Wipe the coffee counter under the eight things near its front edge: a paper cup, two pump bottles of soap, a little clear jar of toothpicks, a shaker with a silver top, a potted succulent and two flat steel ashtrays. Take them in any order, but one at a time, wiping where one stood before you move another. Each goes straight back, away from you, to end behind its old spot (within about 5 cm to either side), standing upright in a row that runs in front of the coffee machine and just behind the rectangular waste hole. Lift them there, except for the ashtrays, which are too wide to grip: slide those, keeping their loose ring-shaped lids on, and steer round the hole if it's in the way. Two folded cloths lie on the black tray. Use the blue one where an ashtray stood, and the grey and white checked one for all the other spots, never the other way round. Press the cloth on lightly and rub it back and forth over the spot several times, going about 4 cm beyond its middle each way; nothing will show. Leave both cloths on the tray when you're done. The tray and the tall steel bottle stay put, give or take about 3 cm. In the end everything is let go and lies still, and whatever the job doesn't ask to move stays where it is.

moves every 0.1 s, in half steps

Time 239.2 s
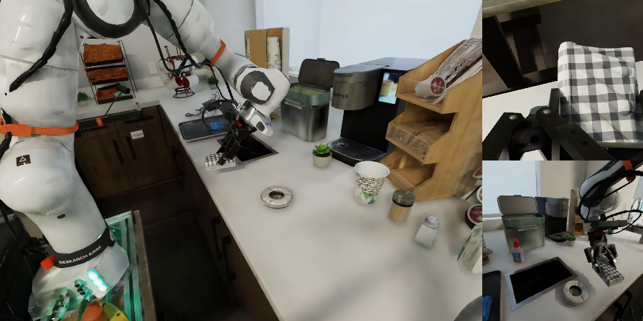C530 R466603432433573490487502599067e431487379

R473494610505530505490
R471494613505530505490
R469494613505530505490
R468494609505530505490
R467494609503530506490
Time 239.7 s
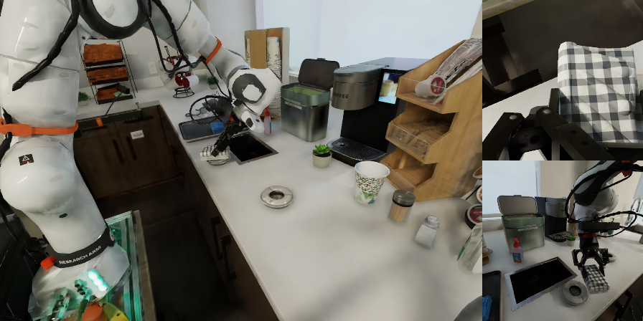C530 R460603450432573503506502600067e430488381

R464494608503532506490
R464494606505530505490
R462494606505532505490
R462492606505532505490
R464492604505530505490
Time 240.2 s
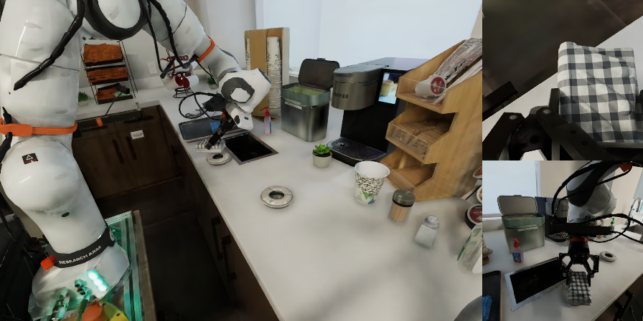C530 R454603467434574516525502597067e428488384

R462490604505530505490
R462490606505530505490
R464490604505530505490
R462490604505530505490
R462490606505532505490
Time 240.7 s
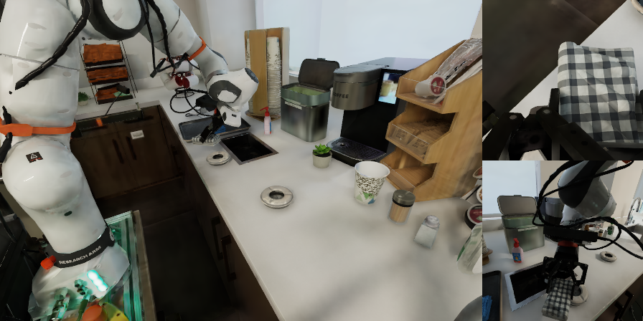C530 R448603482438574526540501591067e425488386

R464490604505530505490
R464492606505530505490
R462492606505530505490
R464492606505530505490
R464492608505530507490
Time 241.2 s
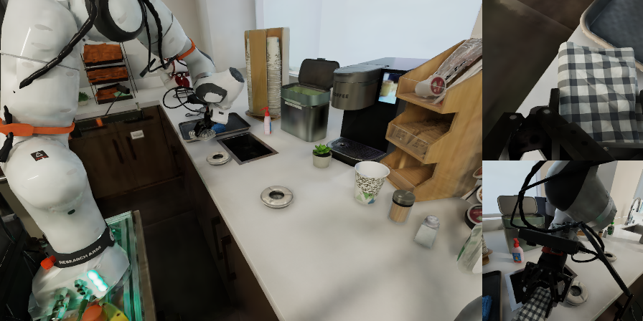C530 R441603500446574539559500581067e422488390

R465492610505532507490
R467490609505530507490
R467490613505530507490
R468488619505530507490
R468490619505530507490
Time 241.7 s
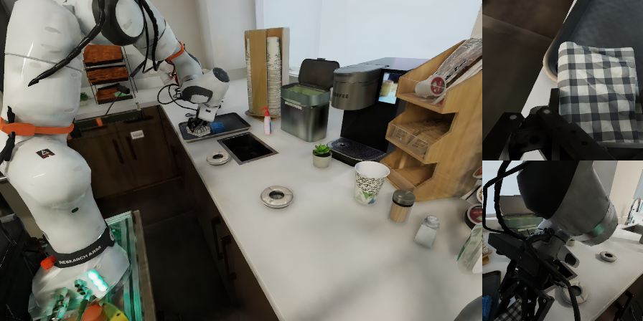C530 R434603515454575548573500569067e419490395

R469490621505530507490
R467492624507532507490
R469492621507530507490
R472506615507528507490
R474518608506526509490
